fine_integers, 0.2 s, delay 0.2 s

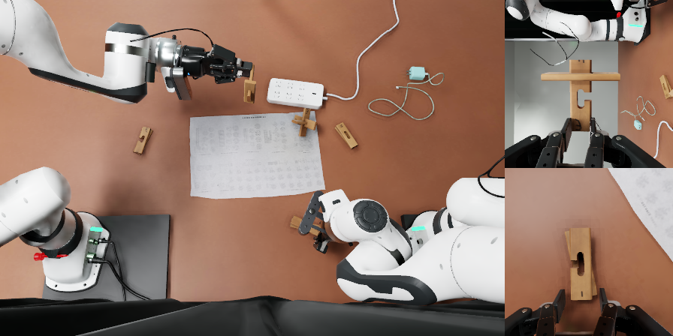R 7 -187 29, 6 11 -99, 90 -44 1, 48. L 377 28 314, -17 -99 0, -1 0 -100, 27. Camera -165 29 1102, 33 -1 -94, -1 -100 1
748,-18663,2884,-26106,-16313,-1741,4807,37672,2840,31388,-1731,-21310,21328,2670

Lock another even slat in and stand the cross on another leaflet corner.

1003,-17965,3194,-25902,-16296,-1856,4816,37672,2840,31388,-1758,-21314,21319,0
